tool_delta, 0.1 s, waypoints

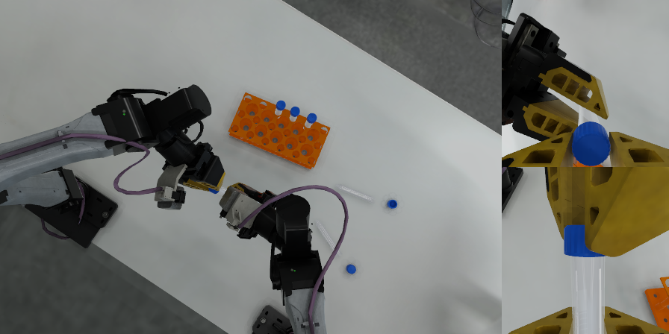R -41 819 18, -71 47 52, 51 -16 84, 13. L -75 778 35, 53 61 -59, -76 65 -1, 21. Camera 971, 0 100 9, 100 0 0

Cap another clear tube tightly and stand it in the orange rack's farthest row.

R500498502502503500487 L506499499499504500497
